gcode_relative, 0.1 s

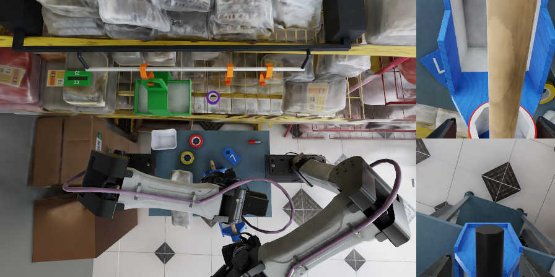R -250 -97 133, -25 -9 -96, -33 94 -1, 45. L -45 -26 94, 18 6 -98, -33 94 -1, 51. Camera 0 -4 775, 13 2 -99, 1 -100 -2

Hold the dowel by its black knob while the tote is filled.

T1 G91 G1 X0.0 Y0.0 Z0.0 A0.0 B0.0 C0.0 S46.1
T2 G91 G1 X0.0 Y0.0 Z0.0 A0.0 B0.0 C0.0 S52.2
